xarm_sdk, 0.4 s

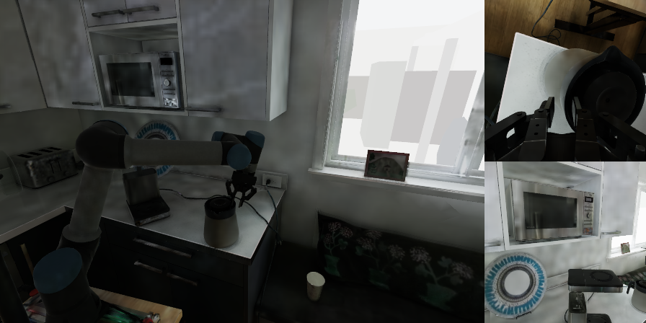R 488 -373 370, -8 25 -97, -27 93 26, 24. Camera -304 -721 868, 87 35 -35, 37 -93 -1
arm.set_servo_cartesian([487.9, -372.9, 369.7, 165.0, -0.3, -163.7])
arm.set_gripper_position(238)

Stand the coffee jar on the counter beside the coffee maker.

arm.set_servo_cartesian([489.0, -372.3, 359.4, 164.9, 0.2, -163.2])
arm.set_gripper_position(162)
